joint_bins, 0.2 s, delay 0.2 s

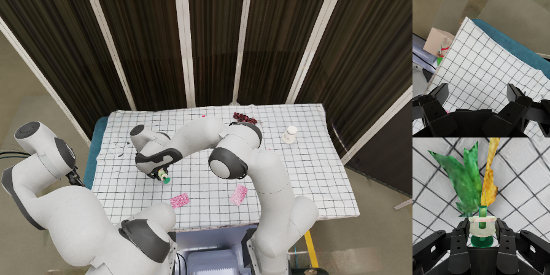R joints 36 39 22 -101 -12 121 -26, 332 241 52, -19 -19 -96, 69 -73 0, 37. L joints 29 -41 20 -150 14 110 -128, 210 521 315, 0 0 -100, 84 54 0, 85. Camera -198 30 1210, 54 -1 -84, -3 -100 0

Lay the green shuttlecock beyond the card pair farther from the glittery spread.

129 130 127 128 126 130 129 60 128 128 128 128 128 128 128 255
